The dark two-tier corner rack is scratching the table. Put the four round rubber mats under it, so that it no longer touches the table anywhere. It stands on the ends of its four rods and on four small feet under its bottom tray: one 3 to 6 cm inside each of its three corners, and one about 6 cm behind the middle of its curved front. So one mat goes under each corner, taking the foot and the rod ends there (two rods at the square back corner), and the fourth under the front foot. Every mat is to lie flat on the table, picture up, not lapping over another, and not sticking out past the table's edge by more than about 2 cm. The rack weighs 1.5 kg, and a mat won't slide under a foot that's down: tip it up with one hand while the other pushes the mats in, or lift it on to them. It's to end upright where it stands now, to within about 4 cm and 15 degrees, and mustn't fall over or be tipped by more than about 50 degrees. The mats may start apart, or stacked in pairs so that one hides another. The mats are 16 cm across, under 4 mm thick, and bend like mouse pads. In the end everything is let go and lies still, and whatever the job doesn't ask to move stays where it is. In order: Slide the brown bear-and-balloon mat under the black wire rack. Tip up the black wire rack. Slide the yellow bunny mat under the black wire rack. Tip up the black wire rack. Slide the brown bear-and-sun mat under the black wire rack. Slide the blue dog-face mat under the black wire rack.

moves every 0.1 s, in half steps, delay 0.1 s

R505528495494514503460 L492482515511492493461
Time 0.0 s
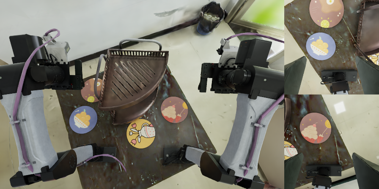C571 R569634303501589546600501497087 L432634306503588548600499497087

R512558489485528504460 L486466528524484489461
R512578484481540505460 L491444535533482482478
R513576478483548506460 L502430531537482477500
R511544481492538503460 L509438519531490480500
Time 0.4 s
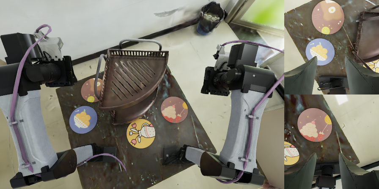C571 R569646302502593536599503487029 L430631311502583556600495504048

R509540477494540501481 L521434509530492476500
R511548477494542501500 L530422504534494472500
R509544477494538501500 L528424502534496476500
R511550475492540501500 L539420493532500474500
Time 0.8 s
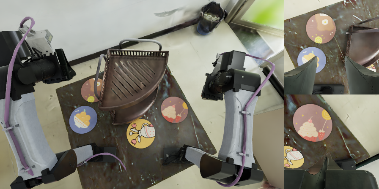C571 R570656299506596527595503470000 L431624314507575566598484509048

R511554475492542499500 L548418490532502470500
R509548475494538499500 L544426492528502472500
R510550473494540499500 L553428485524506469500
R512554469494542497500 L563428482523508465500
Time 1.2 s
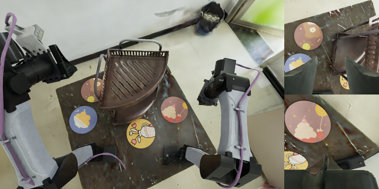C571 R570667296508598518589501455000 L436616313515566574595470507048

R510548471492538497500 L559436484520510468500
R510550469492540497500 L569440479517512466500
R511556467492542497500 L578446478513514463500
R511552465492538497500 L574452478511514467500
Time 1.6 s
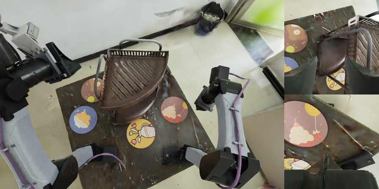C571 R570676291510599510582498443000 L442611312524559577590457504048

R509552465492540497500 L577470484505514466500
R509556463493542495500 L580490493497516465500
R509550463493538495500 L572504494492514469500
R507552461493540495500 L547504494491508479500
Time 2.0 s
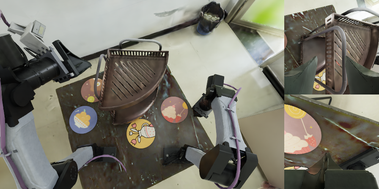C571 R571688284511599499569492428000 L455607312539552576582443497048

R507556461493542495500 L525496491496504487500
R505550460492538497500 L515490490501504492500
R501552460492540497500 L511492491503504494500
R499554466493538495500 L511492491503504496500
